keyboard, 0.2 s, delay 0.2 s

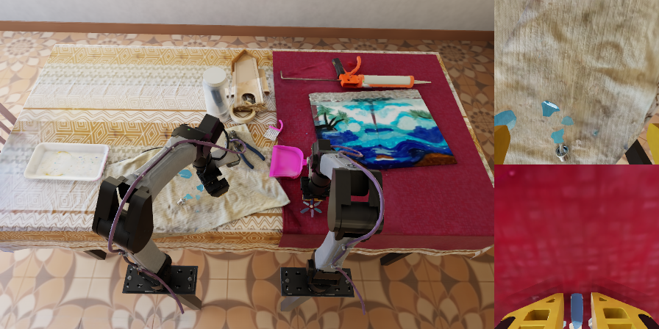R 232 943 418, 0 100 0, 100 0 -6, 15. L -97 832 434, 14 99 9, 51 0 -86, 93. Camera 955, 1 87 50, 100 -1 0

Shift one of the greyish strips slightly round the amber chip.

R> r2 w2 x3 L> x1
